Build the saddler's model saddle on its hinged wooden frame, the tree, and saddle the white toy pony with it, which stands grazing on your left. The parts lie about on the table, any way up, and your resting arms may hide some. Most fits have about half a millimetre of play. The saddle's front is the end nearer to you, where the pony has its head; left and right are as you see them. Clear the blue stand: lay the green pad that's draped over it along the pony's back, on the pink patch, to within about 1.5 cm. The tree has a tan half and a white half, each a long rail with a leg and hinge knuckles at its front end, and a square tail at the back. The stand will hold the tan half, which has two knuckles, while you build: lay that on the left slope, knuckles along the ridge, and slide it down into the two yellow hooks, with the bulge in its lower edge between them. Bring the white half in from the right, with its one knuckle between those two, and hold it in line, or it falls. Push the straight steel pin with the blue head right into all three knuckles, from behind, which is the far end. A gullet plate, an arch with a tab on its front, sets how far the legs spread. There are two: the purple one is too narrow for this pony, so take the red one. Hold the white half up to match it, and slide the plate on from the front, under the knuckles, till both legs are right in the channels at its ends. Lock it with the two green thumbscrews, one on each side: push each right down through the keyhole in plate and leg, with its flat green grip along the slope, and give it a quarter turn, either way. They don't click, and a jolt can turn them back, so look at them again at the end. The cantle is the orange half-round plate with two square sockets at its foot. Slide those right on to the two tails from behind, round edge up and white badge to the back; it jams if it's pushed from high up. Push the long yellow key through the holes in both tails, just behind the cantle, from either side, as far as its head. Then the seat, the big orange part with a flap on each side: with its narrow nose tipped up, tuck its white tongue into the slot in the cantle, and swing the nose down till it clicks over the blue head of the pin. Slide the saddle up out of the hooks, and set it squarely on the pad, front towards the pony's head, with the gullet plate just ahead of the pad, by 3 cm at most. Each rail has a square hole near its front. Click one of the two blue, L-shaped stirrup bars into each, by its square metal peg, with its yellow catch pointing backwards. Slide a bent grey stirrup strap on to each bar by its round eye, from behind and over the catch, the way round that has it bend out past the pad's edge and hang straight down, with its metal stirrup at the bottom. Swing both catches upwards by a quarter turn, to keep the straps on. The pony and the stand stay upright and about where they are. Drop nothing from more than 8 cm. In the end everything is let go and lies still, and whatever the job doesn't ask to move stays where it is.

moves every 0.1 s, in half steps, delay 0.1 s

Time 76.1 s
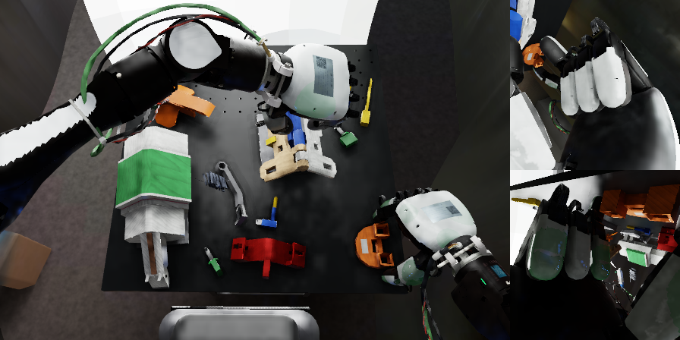C567 R547672289430572498502500400075 L514639328503593464600501509021

R500502503501500499486
R499502501500500500490
R499502501500500500490
R499502501500500500490
R499496501
R496490501
R496480501
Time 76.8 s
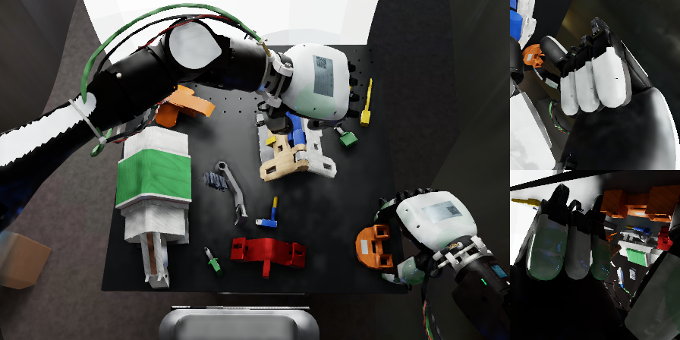C567 R547671289430572498502500400069 L514639328503593464600501509021

R497470500
R499460501
R501454504
R503466506
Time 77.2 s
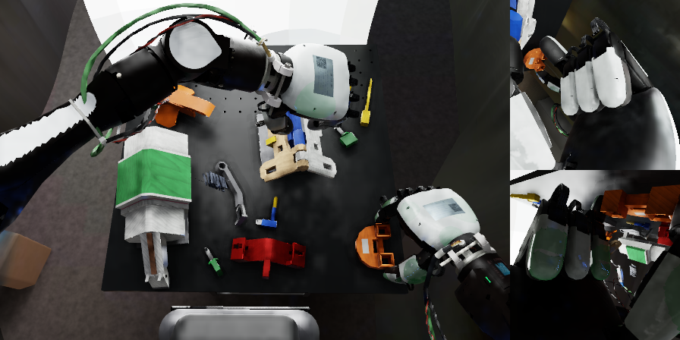C567 R547667288431572497503499400069 L514639328503593464600501509021

R503480506
R501490504
R497496500
R497496500
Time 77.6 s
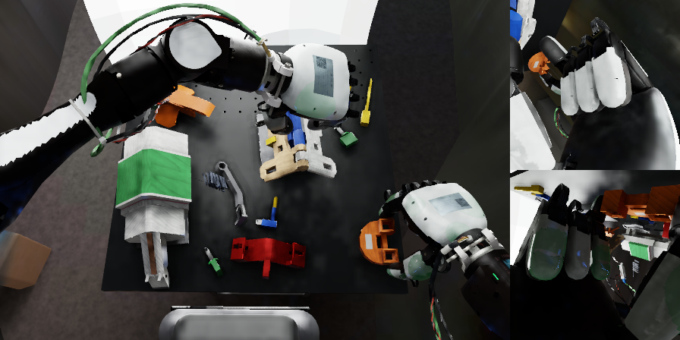C567 R548664289431572499502500400069 L514639328503593464600501509021

R497498500
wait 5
R494482503501500504490 L499480501
R490466507 L500462503
R468458522511496514490 L486442488502504487500
R445454538518496527490 L471434473503510477500
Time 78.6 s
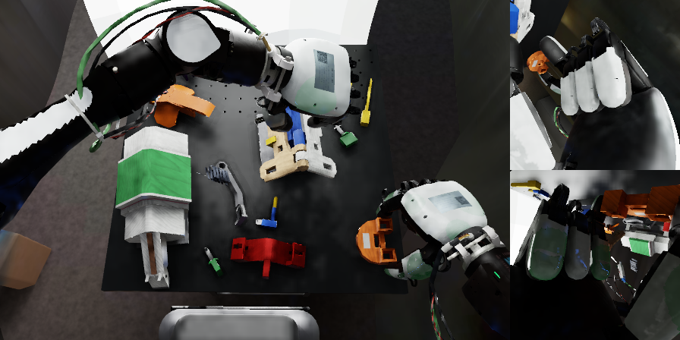C567 R545661289428569498502500400069 L514635328503593463600500508021

R427450542522492537490 L440428461502510470500
R414444541522490543490 L423424455499510467500
R410436536523486544490 L416424453499510465500
R409432532523484547490 L416426456501508463500
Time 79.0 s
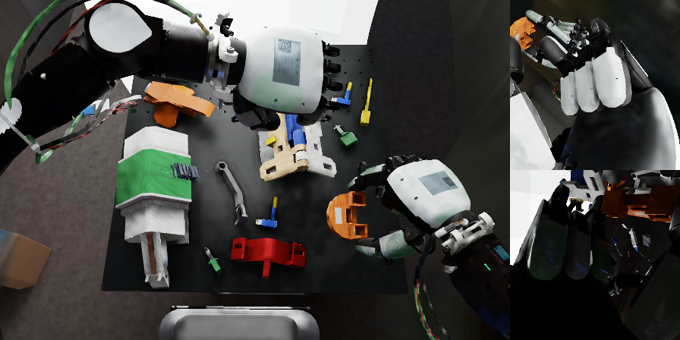C567 R531650297413549503505515401069 L507620319519591463598478498021

R414430532522482549490 L424434459501506469500
R419432534520480550490 L431442463501506472500
R427436531520478547490 L454470467502504479500
R433440528519476546490 L474498467500502486500
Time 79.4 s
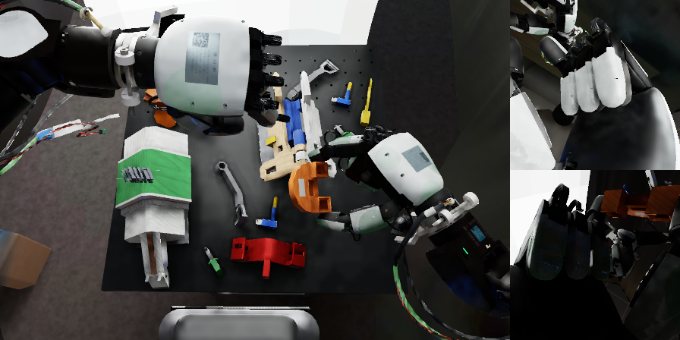C567 R516636303402517496509530405069 L495607311537585462590457492021

R442450520516474540490 L492522472
R447456514513476534490 L502536479
R455466508512478527490 L505526487
R460470505509480524490 L502512493
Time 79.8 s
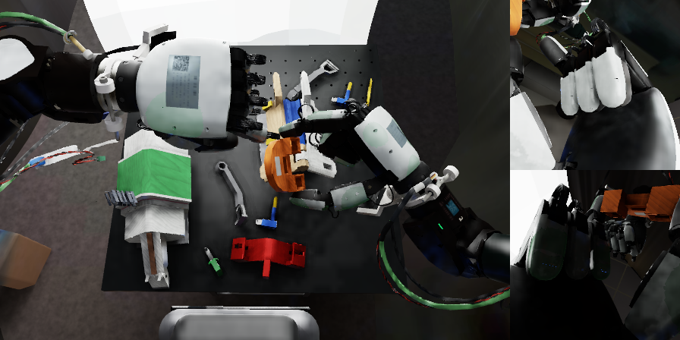C567 R507625306402492480515542411069 L494609307540583462588453490021

R469476502508484520490
R475482499507486516490
R484490498504492507490
R492498500
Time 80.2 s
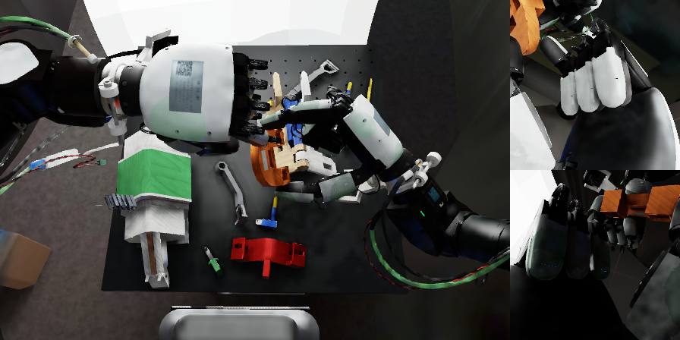C567 R502621306406482470518548414069 L494610306540583462588453490021

hold
hold
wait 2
L507508493
L513514488497500500500
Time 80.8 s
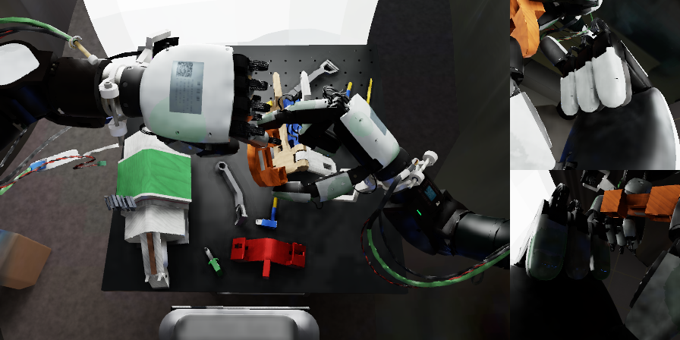C567 R501621306407481469519548414069 L495610306540583462588453491022

L513516485
L509514489
L507514493
L506514492
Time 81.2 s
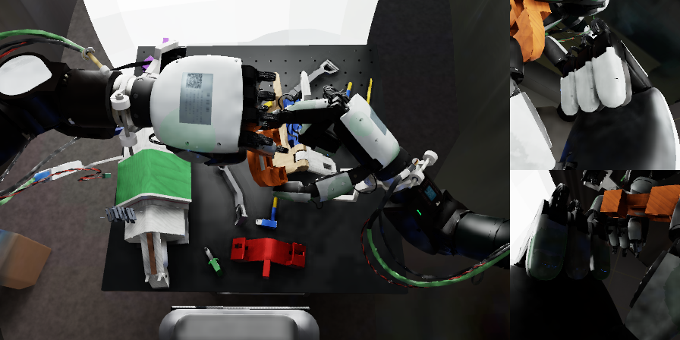C567 R501621306407481469519548415069 L497613304540583461588453491022

L506516492
L506514492
L504512493
L504508496500500500477
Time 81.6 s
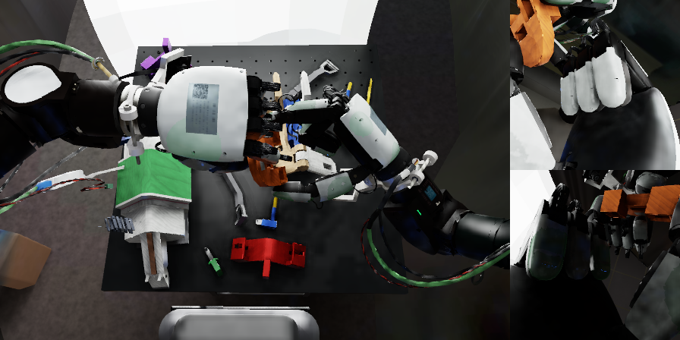C567 R501621306407481469519548415069 L498616303540583461588453491022

L501504499500500500477
L500502500499500501488
L500500500499500501495
L500500500500500500495
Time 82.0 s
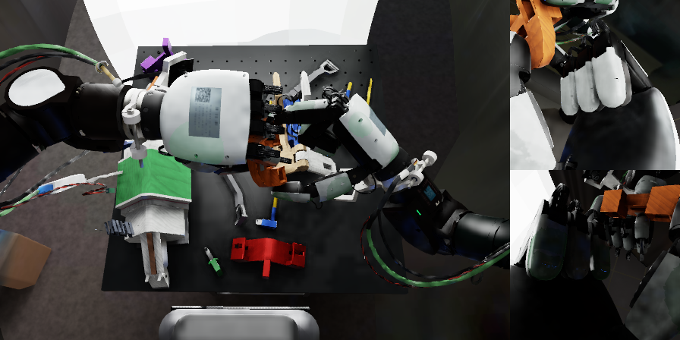C567 R501621306407482469519549415069 L498616303540582460588453491010

L500500500500500500495
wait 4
R500500500500500500521
R500500500500500500521
R500498500500500500512
R500500500500500500509
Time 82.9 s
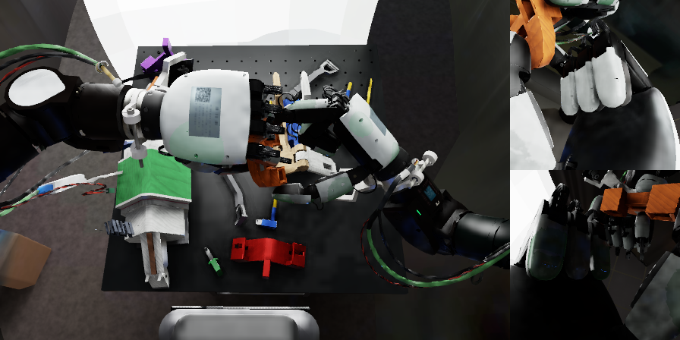C567 R501620306407481469519549415076 L498616303540582460588453491010

R500500500500500500506
R500502500500500500505
hold
hold
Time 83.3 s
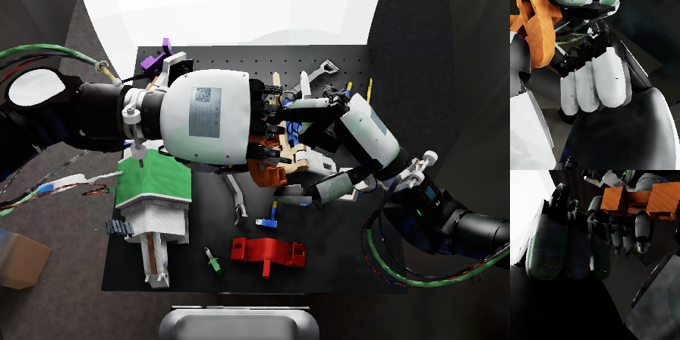C567 R501620306407481469518549415079 L498616303540582460588453491010

R511506503
R521508508
R517508506
R517508506
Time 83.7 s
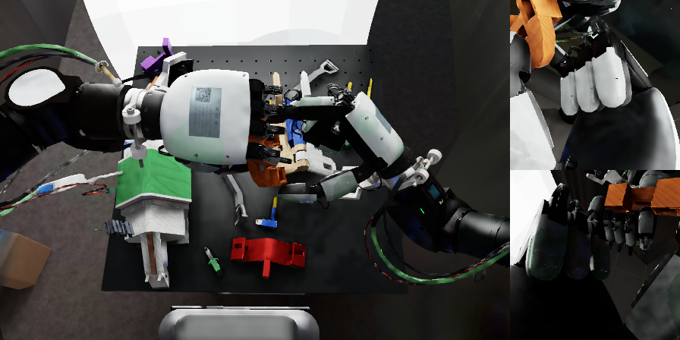C567 R503620307407480469518550415080 L498616303540582460588453491010

R517506503
R518508505
R517508506
R515508505
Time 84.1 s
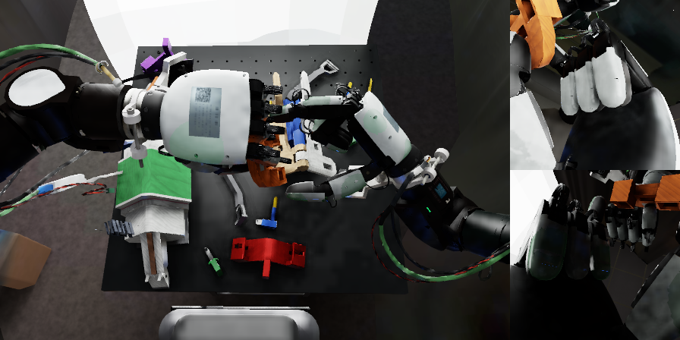C567 R505621308407480469518549415080 L498616303540582460588453491010

R517506506
R515506505
R508504503
R503504500
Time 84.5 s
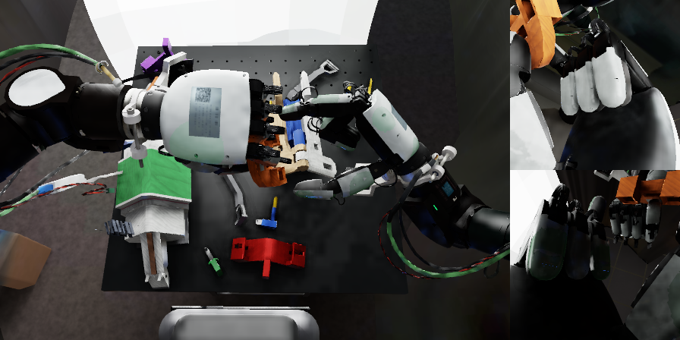C567 R508622309407480469518549415080 L498616303540582460588453491010

hold
hold
R520506506499500499494 L505506517496490504495
R538510514499502499494 L509512536489480508495
R552536522489510483488 L516516557484470510495
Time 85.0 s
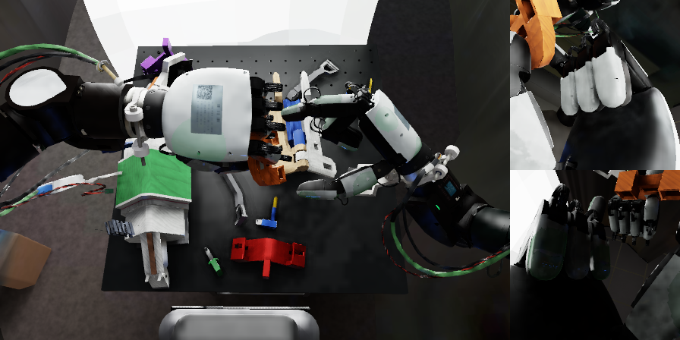C567 R510622309407480468519549415080 L498617304540582459589455496010

R555560525479516470490 L521518568480464508495
R562578527471518458484 L525516587477454508495
R566584528468520455489 L528516595474448508495
R570582527468522455484 L530508601477444502495
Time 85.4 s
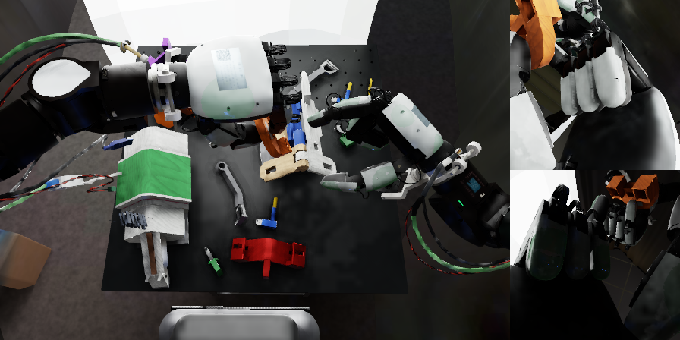C567 R520634314402496479518533407065 L501621318546578457589463528010

R572580523468522455489 L532502603480444497495
R567572521470520460492 L532502603480444491495
R559562521474518464500 L532504605482444490495
R522544512484510477500 L533514607482442490495
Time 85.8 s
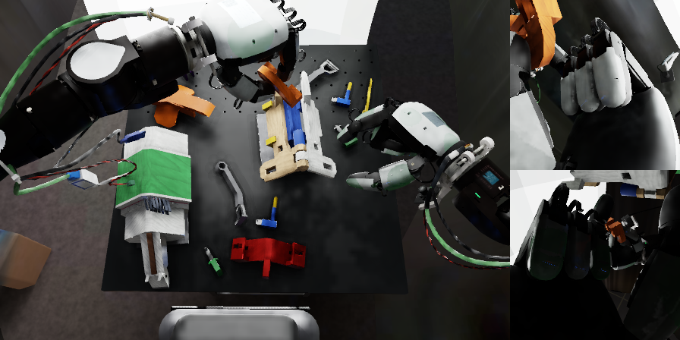C567 R532650318403522491511508401052 L505622338564570468568468566010

R489530503489506488500 L535522608483444491495
R472518499494502497500 L532538597480446494495
R463510494 L531550587477446497495
R473506495 L528560567475446499495
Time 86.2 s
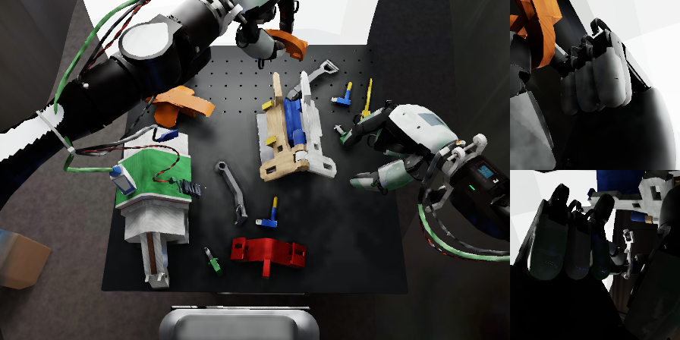C567 R534656320405531494507502400051 L508626359578562488533476591010

R486500497 L526566553473448501495
R493500498 L525566529474456505495
L522562515477462505495
L523542492486480503495
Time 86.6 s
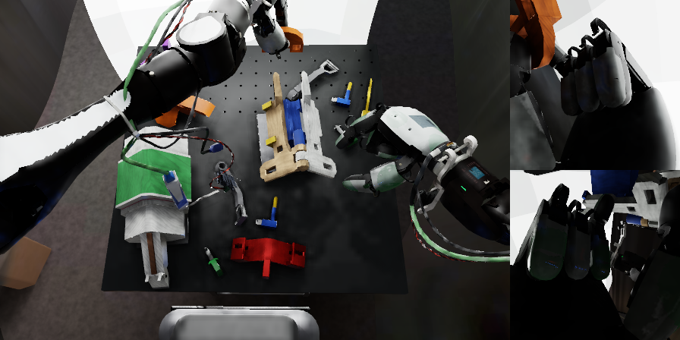C567 R531656320405530493508501400051 L508638369578562505499494600010

L517526475494494503495
L509514475
L503510477
L497506489
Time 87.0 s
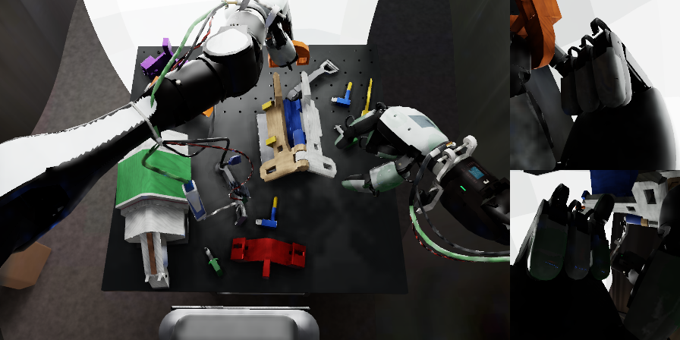C567 R531656320405530493508501400051 L511643366578563507493498600010

L496504496
L497502500
hold
hold
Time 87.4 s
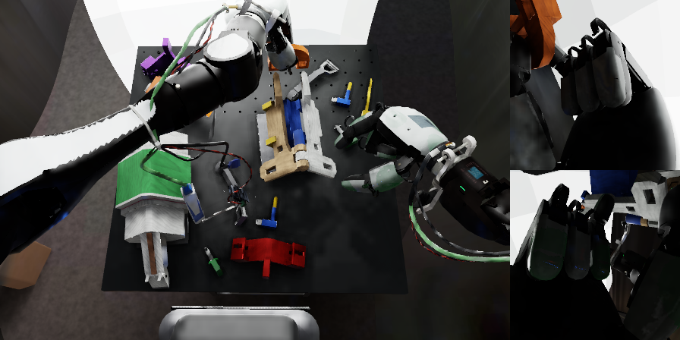C567 R531656320405530493508501400051 L511643365578563507493498600010

R489504497
R479508495
R475508494
R476506495
R480506497
